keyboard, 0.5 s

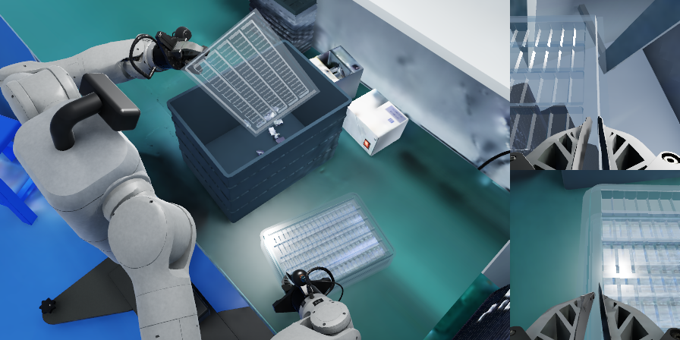R 86 1058 321, -30 70 65, 90 -1 43, 9. L -109 688 733, 75 -49 -45, -55 -83 -1, 10. Camera 1135, 0 86 52, 100 0 0

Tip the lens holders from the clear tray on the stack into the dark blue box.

R> x9 L> a12 r18 w54 k23 q3 l5 x10
